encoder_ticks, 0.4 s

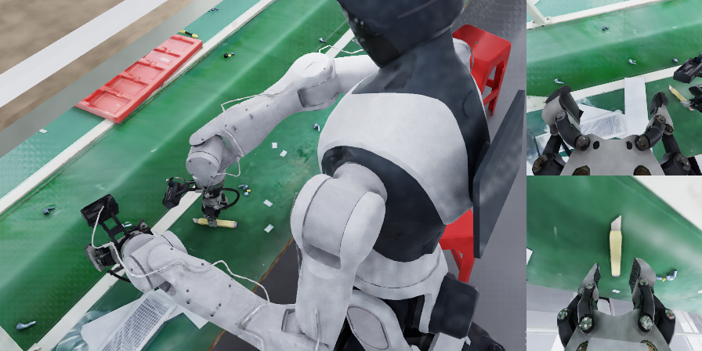R joints -9 -101 -15 -52 6 39 68, 398 95 35, 0 0 -100, 44 -90 0, 53. L joints 87 -75 -113 -117 58 -25 -64, 463 358 192, 80 -19 -57, -24 -97 -1, 120. Camera -159 694 1102, 37 -56 -74, -83 -55 0
1947,902,1882,1458,2120,2493,2819,53,3038,1199,768,722,2706,1766,1321,120

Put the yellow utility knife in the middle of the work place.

1916,890,1873,1500,2116,2469,2804,34,3038,1199,768,722,2706,1766,1321,120
